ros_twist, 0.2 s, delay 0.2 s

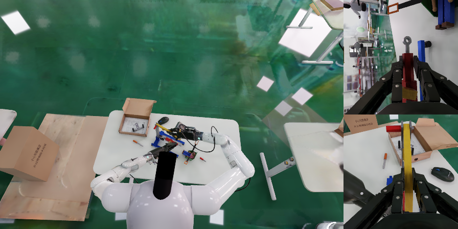R 495 -14 263, 35 79 -51, 91 -41 -1, 12. L 458 -67 108, 55 -76 -35, -34 18 -92, 20. Camera -116 -36 1495, 52 0 -85, 3 -100 1

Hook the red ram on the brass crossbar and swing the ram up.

right_twist: {linear: {x: 0.000, y: 0.000, z: 0.000}, angular: {x: 0.00, y: 0.00, z: 0.00}}
right_gripper: {position: 0.000}
left_twist: {linear: {x: 0.000, y: 0.013, z: -0.005}, angular: {x: -0.01, y: 0.01, z: 0.01}}
left_gripper: {position: 0.009}
